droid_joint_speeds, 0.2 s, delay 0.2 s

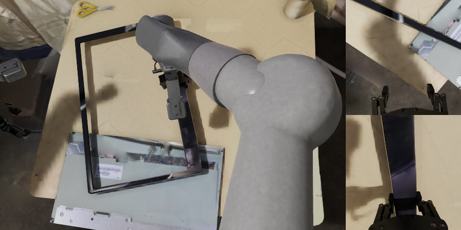R joints 80 11 -118 -52 -30 -49 41, 490 -92 53, 1 0 -100, -21 98 0, 40. L joints -61 71 76 -103 -30 61 -56, 350 307 157, -2 -21 -98, -79 -60 14, 70. Camera 152 -202 857, 29 14 -95, 4 -99 -13

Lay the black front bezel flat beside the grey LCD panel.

[0.03, -0.06, -0.11, 0.10, -1.20, -0.31, -1.15, 1.00, 0.19, -0.10, -0.18, -0.02, -0.39, 0.20, 0.54, 0.00]
